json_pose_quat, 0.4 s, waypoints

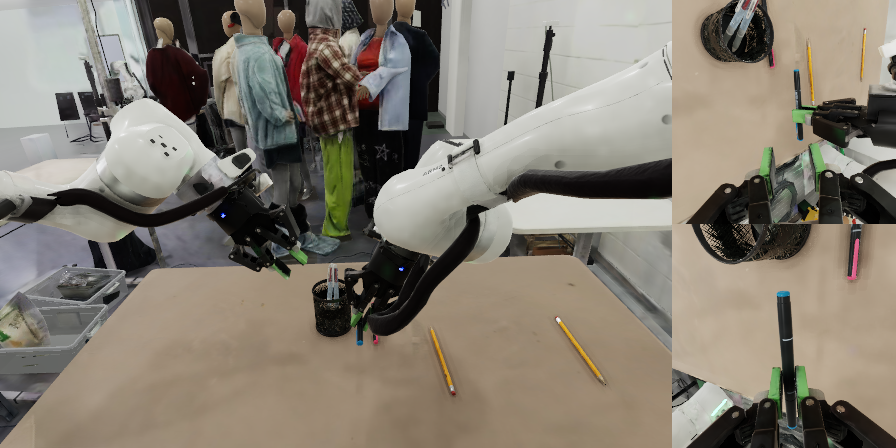R 411 -70 123, 1 45 -89, 0 -89 -45, 10. L 431 43 230, 0 -62 -79, 0 -79 62, 31. Camera -148 -82 579, 90 7 -43, 5 -100 -7
{"right": {"position": [0.411, -0.070, 0.123], "rotation": [0.232, -0.973, 0.000, -0.004], "gripper": 0.010}, "left": {"position": [0.431, 0.043, 0.230], "rotation": [0.327, 0.945, -0.001, -0.002], "gripper": 0.031}}

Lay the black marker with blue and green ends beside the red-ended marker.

{"right": {"position": [0.439, -0.116, 0.097], "rotation": [0.148, -0.989, 0.000, -0.002], "gripper": 0.000}, "left": {"position": [0.431, 0.042, 0.228], "rotation": [0.326, 0.945, -0.001, -0.001], "gripper": 0.030}}
